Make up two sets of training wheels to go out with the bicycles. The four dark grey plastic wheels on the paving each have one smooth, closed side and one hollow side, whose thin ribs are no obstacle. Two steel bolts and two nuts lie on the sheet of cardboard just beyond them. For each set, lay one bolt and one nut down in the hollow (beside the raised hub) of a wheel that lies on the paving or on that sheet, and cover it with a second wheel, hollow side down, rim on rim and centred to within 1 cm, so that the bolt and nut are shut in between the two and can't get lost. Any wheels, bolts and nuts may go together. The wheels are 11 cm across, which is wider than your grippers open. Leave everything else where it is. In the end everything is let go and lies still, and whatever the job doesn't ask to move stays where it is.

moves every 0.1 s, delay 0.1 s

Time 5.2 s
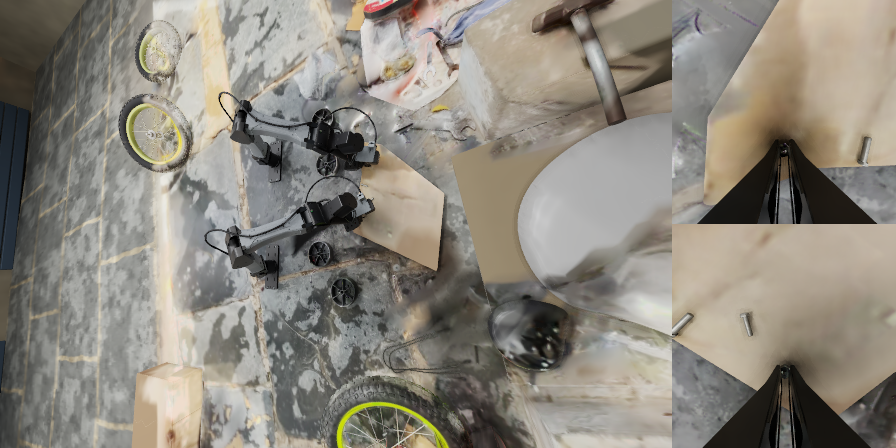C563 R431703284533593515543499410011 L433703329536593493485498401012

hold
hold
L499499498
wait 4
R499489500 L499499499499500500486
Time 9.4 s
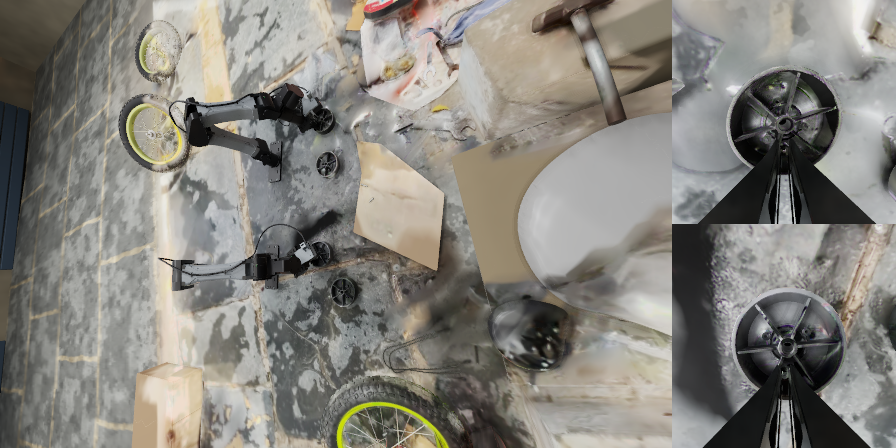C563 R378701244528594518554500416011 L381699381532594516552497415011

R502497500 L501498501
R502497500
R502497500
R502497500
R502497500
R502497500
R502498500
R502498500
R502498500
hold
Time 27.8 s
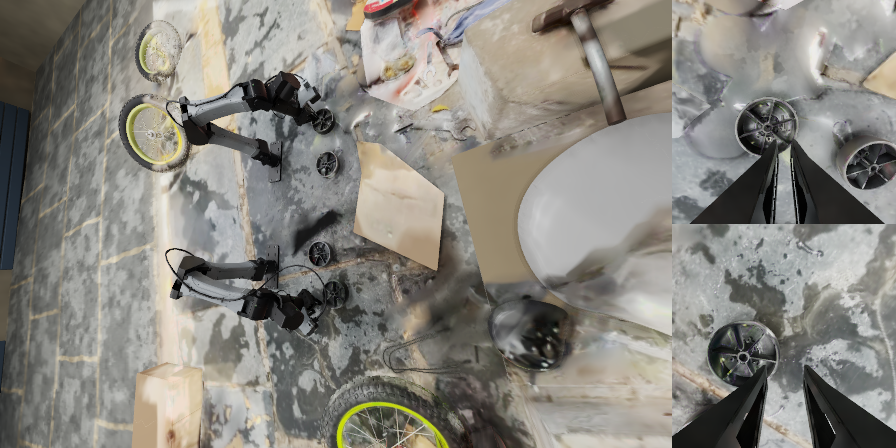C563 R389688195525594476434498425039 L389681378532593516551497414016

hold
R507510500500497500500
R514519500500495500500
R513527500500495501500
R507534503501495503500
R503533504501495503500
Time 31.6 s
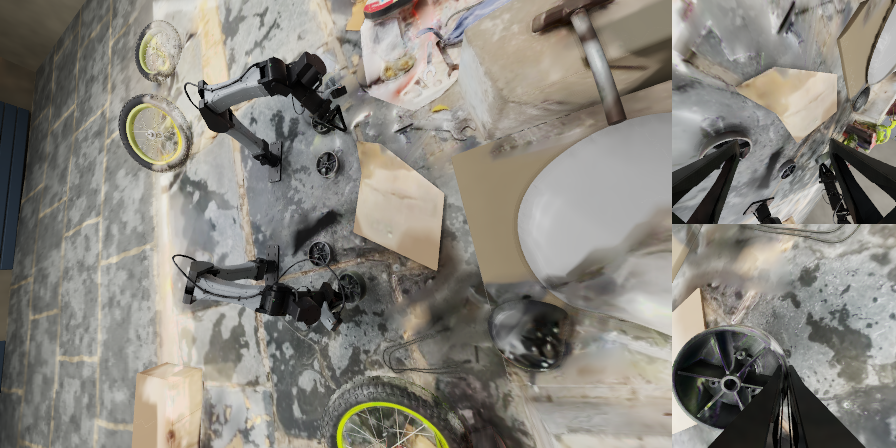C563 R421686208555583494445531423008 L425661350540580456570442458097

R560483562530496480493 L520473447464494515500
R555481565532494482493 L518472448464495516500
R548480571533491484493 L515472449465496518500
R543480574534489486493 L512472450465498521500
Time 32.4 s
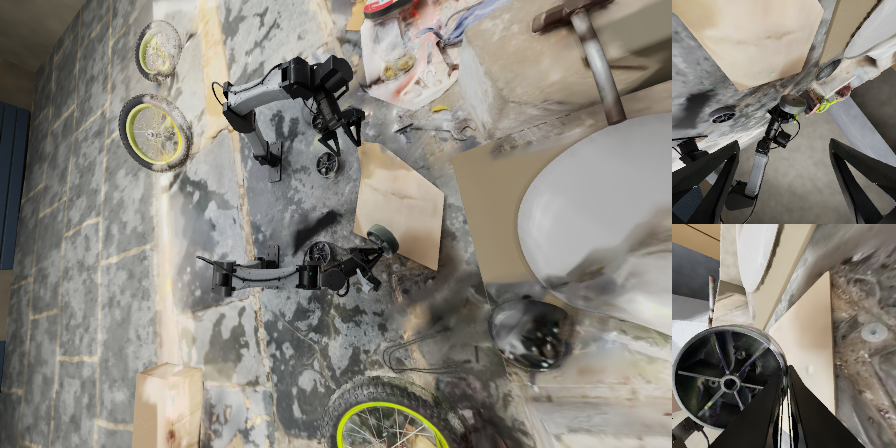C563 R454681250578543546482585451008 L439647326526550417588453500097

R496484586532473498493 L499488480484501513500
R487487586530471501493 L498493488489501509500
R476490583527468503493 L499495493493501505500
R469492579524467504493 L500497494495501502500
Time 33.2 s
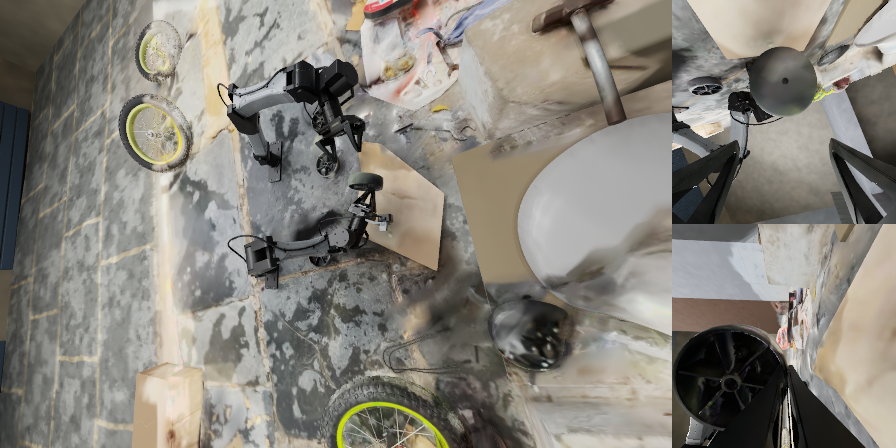C563 R447678300539500592505600498008 L440644320521539410594465506097

R499494503503496503493 L500501498
R502492501 L500502499
R502493500 L500502500
R502495500
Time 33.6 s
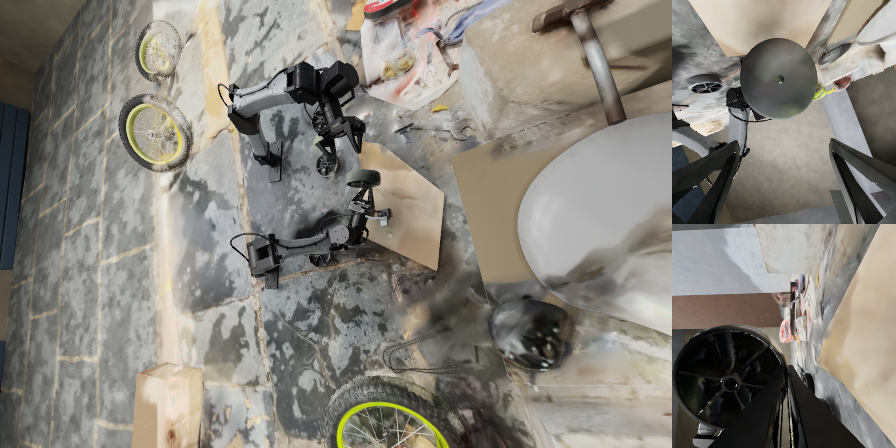C563 R446678302534498594501600501008 L440643320520538410594466506097

R502496499
R502497499
R502499499
hold
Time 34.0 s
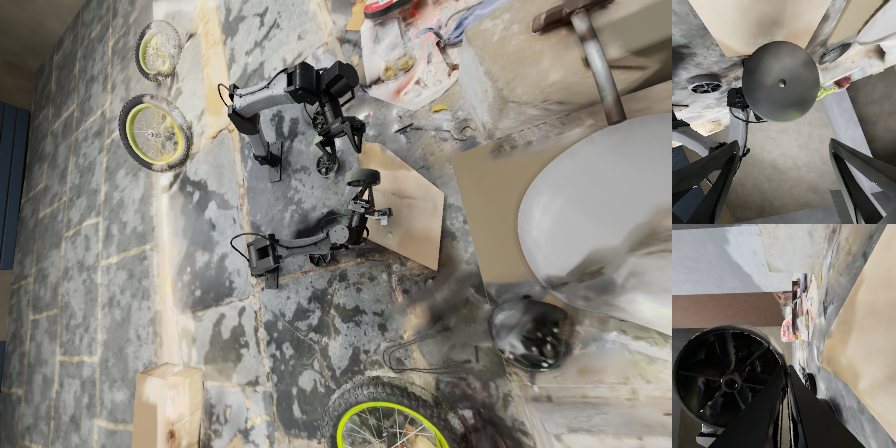C563 R446676302534497594502600502008 L440643320520538410594466506097

hold
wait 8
L500503491
L501505483
L500505474500500500500
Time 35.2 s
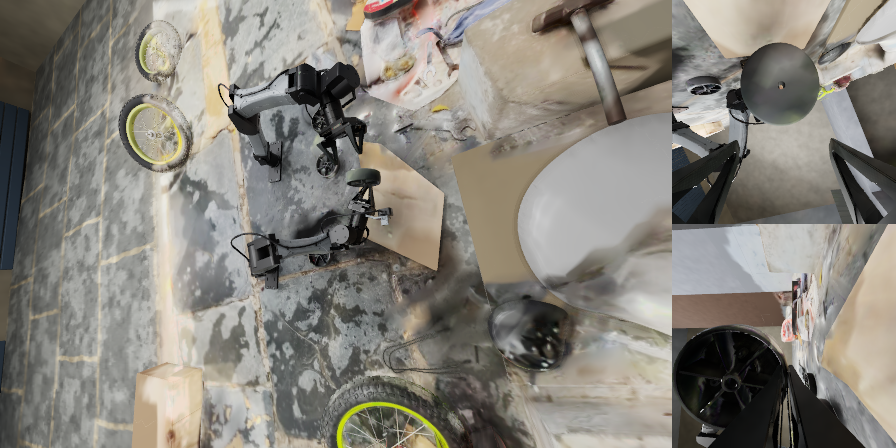C563 R446676302534497594502600502008 L441645318520538410593465506097

L498502470
L498500475
L499496481
L501493492
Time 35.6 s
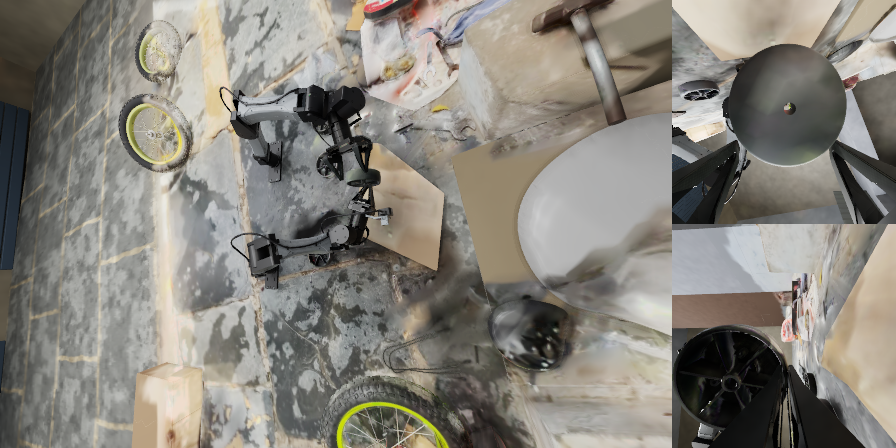C563 R446677302534497594501600502008 L442652308518537409594465504097

L501495498
L501498501
R500498500 L502501501
R500498500
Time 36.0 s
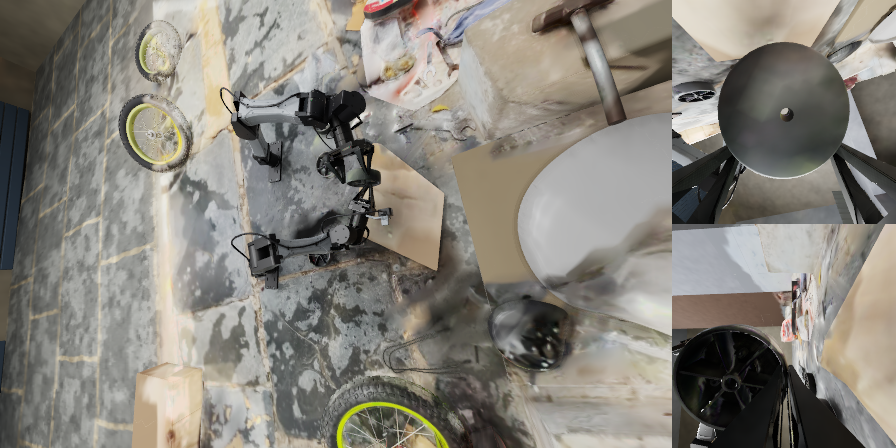C563 R446677302534498594501600502008 L443653307519537409594465505097

R500497500
R500498500
R499498500
R499498500
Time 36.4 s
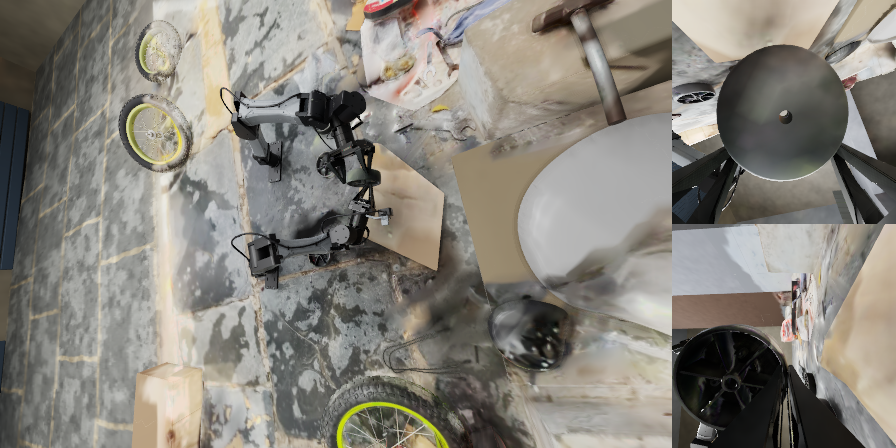C563 R446677302534498594501600502008 L444654307519537409593465505097

R499498500
R500498500 L500498501
R500498500 L500498501
R500498500 L500498501
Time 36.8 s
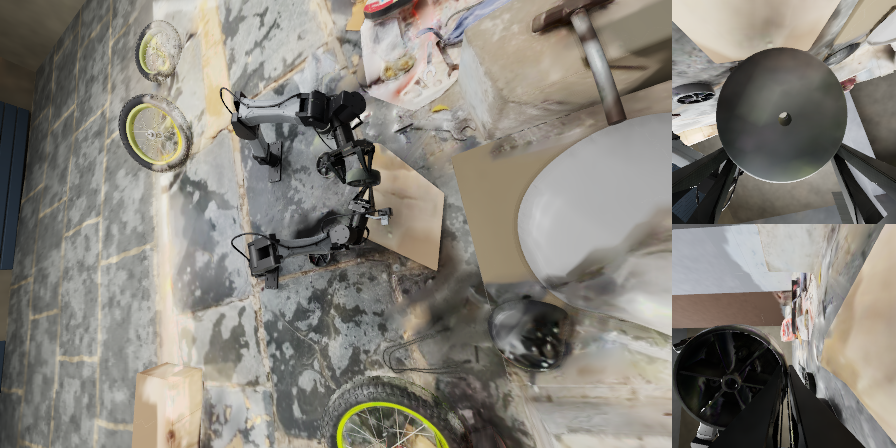C563 R446677302533498594501600502008 L444654307520537409594465506097

R500498500 L500498501
R500498500 L500498501
L500498501
L500498501
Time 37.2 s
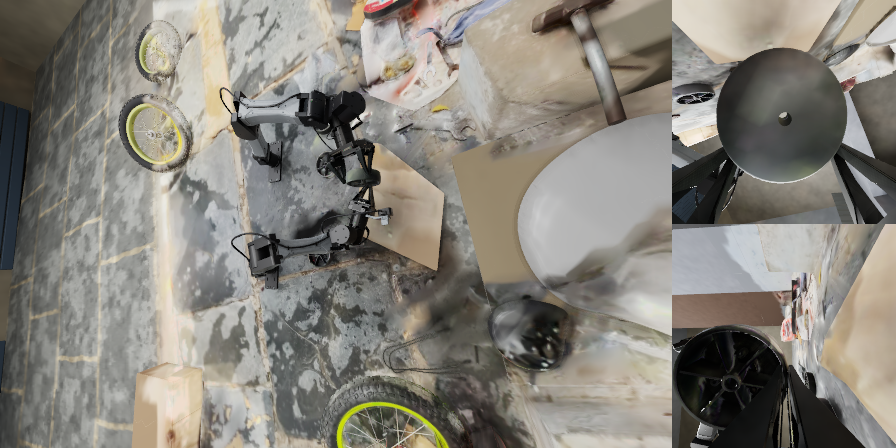C563 R446677302533498594501600502008 L444654307520538410594465506097

R500498499 L500498501
R500498499 L500498500
L500498500
L500498500
L500498500
L499498500
L500498500
L500498500
L500498500
L500498500
L500498500
L500498500
L500498500500501499460
L500498500500500499460
L500498500499500499460
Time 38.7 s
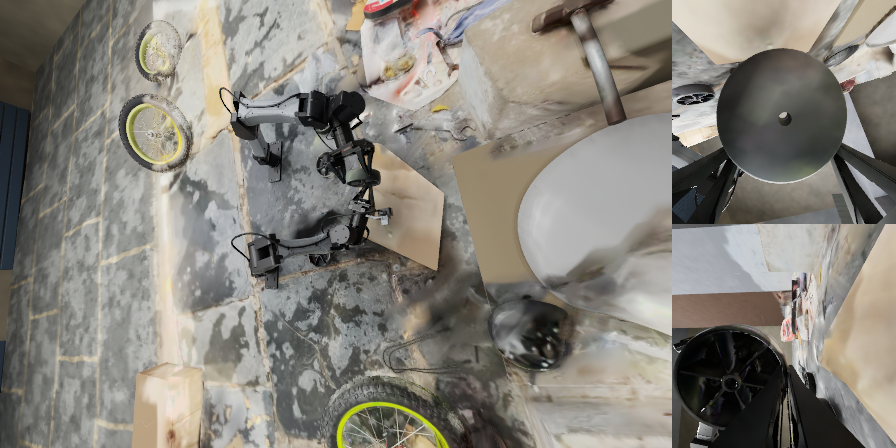C563 R446677302533498594501600502008 L444654307520538410594465506097

L500498500499500499460
L499498500499501499460
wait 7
R500500500500500500529
R500500500500500500529
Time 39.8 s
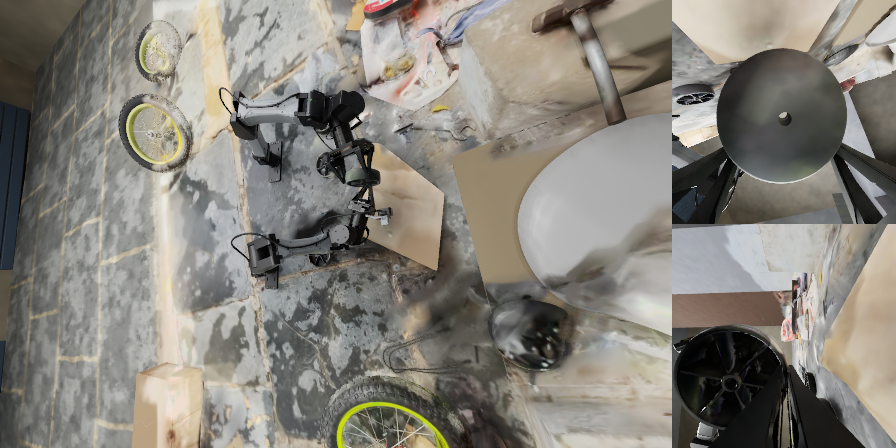C563 R446676302533497594502600502012 L444654307520538410593465506097

R500501500500500501519
R500504501
R500506500
R500505500
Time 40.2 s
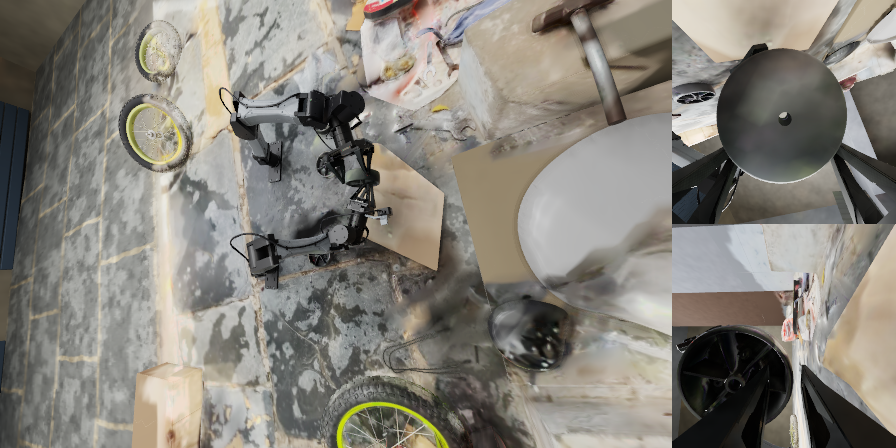C563 R446675302533497594503600503035 L443653307520537409593464505097

R501506487 L500501515501499500490
R502506475 L499501529502499499490
R509505467498501511500 L495502547509498489490
R515506463496502519500 L496499562517497477490
R515499469497501522500 L490499568525498468490
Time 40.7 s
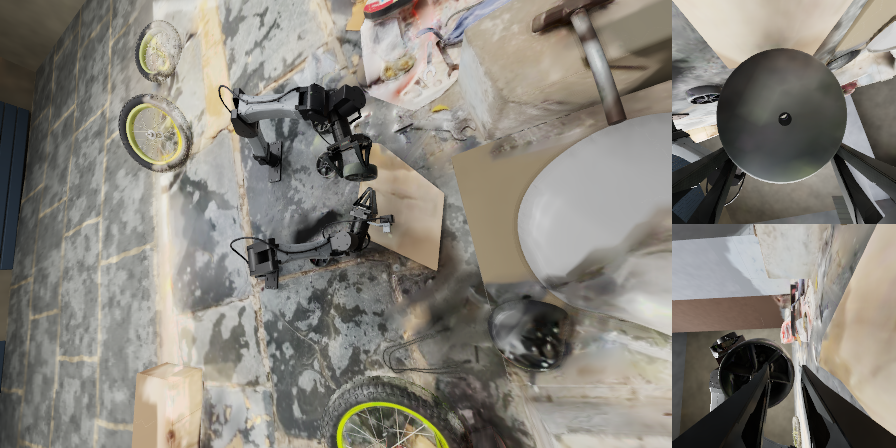C563 R448678295536502593494600500035 L441655315520541411593465505097

R516486475498501519500 L485500569530499464490
R515478477499501517500 L480507569535501464490
R512475477499501517500 L477514570538502467490
R508474475500501517500 L473519570541504470490
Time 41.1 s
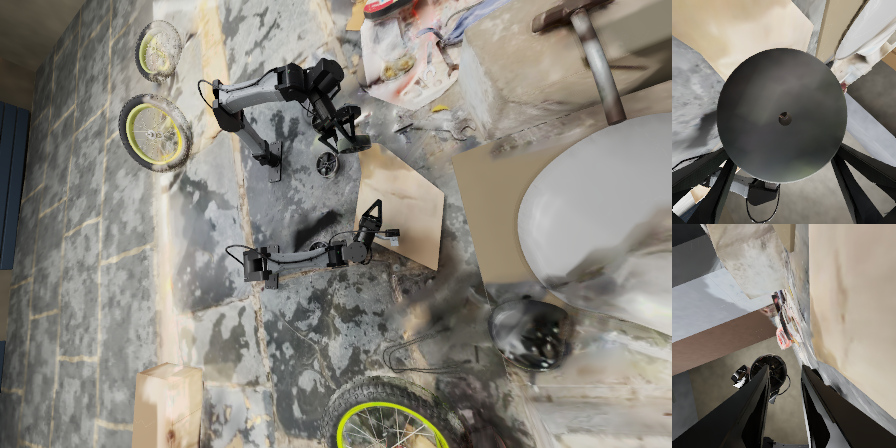C563 R453680286536517592464593497035 L432653335537553424577437494097

R505474475500501517500 L470521570543506473490
R501472474501501517500 L464522569545508477490
R498470474501502516500 L460524569547510480490
R493467475502502516500 L454526566548512484490
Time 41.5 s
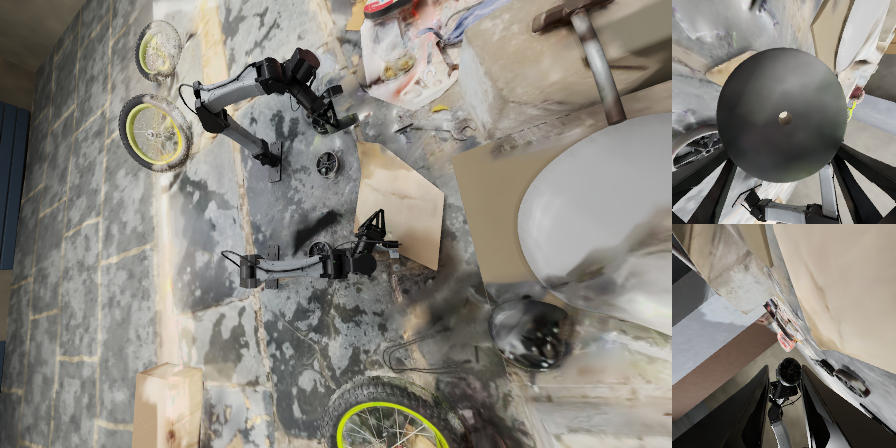C563 R453676277533529590438579497035 L419657353550567445558427464097

R490464475502502516500 L450528564549513488490
R486462476503501516500 L446530560548515493490
R484461476504502515500 L444530558548516497490
R480459477505502515500 L441532554547517502490
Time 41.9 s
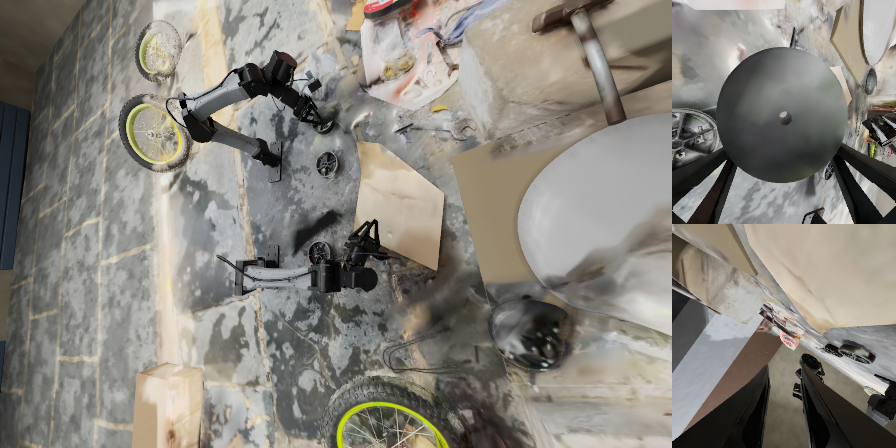C563 R448670269529537588421561500035 L402664366555577467544440434097

R477458479505502516500 L438533551547518505490
R475456480506502516500 L447536543540516507490
R474456481506503514500 L457538537534513508490
R478462485506503511500 L476537524522509508490
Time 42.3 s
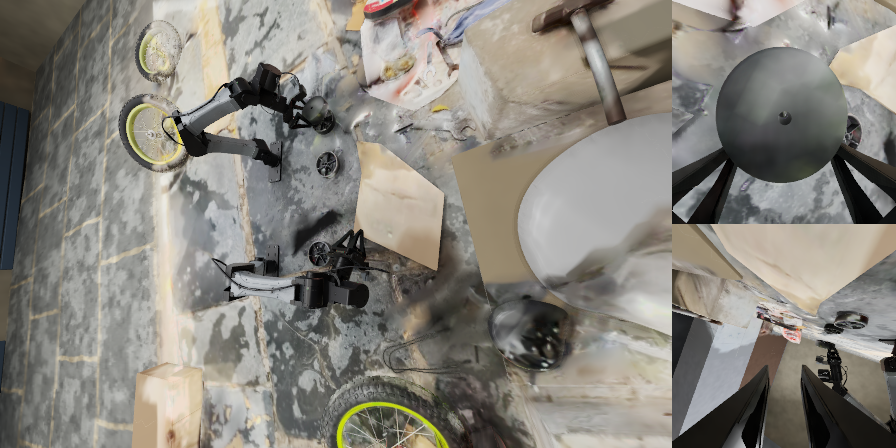C563 R438659261521541588406535506035 L381677378552585495530477407097

R482467488505502508500 L488536515513505507490
R491478494504501504500 L495523510508501505490
R498486497504500500500 L495515508504499505490
R500492499503499499500 L496508507503498505490
